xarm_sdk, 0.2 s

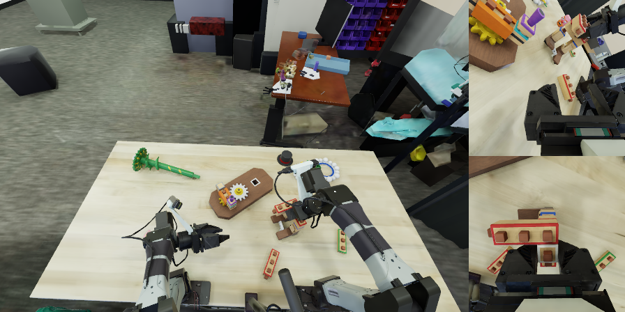R 257 -173 127, 23 9 -97, 38 -93 0, 31. L 177 117 135, 34 -90 -26, -53 -41 74, 57. Camera -58 76 865, 63 1 -78, 4 -100 2
right.set_servo_cartesian([257.1, -173.2, 127.2, 179.7, -14.3, 22.4])
right.set_gripper_position(285)
left.set_servo_cartesian([176.7, 116.5, 135.0, 109.6, -38.4, 8.1])
left.set_gripper_position(520)

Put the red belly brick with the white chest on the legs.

right.set_servo_cartesian([261.9, -169.6, 130.1, 180.1, -15.8, 21.9])
right.set_gripper_position(0)
left.set_servo_cartesian([176.6, 116.5, 135.1, 109.5, -38.4, 8.2])
left.set_gripper_position(528)
